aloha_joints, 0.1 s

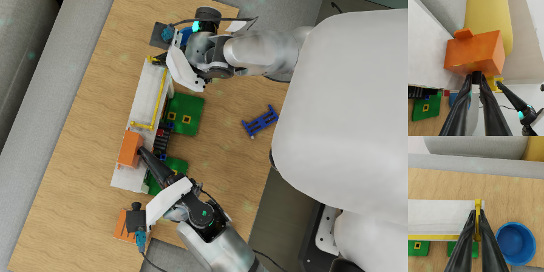R joints -41 -14 24 -12 12 -24 75, 365 -98 211, 76 9 -64, 12 -99 1, 4. L joints -21 19 -25 -17 -94 28 6, 331 63 202, 85 -49 -21, 4 -34 94, 10. Camera 202 130 955, 6 -17 -98, -94 -34 0
[-0.369, 0.331, -0.438, -0.290, -1.644, 0.493, 0.113, 0.25, -0.708, -0.249, 0.414, -0.202, 0.213, -0.411, 1.306, 0.09]

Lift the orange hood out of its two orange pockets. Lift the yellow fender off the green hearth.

[-0.369, 0.331, -0.438, -0.290, -1.644, 0.493, 0.113, 0.00, -0.703, -0.246, 0.416, -0.195, 0.212, -0.413, 1.296, 0.00]
